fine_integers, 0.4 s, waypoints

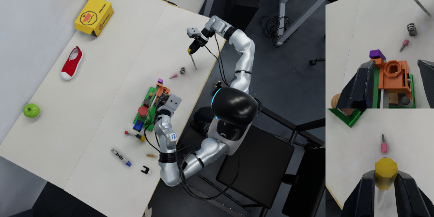R 289 -273 151, 29 70 -65, 67 -63 -38, 15. L 264 19 268, 28 -83 -48, -93 -10 -36, 39. Camera 156 274 1159, 11 -21 -97, -88 -47 0
28869,-27345,15114,-22717,-7699,-7250,1541,26394,1900,26841,16096,-17841,12967,3886

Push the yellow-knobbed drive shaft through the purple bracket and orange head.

30655,-26151,16391,-20026,-4698,-8751,0,26393,1900,26841,16089,-17847,12942,3974
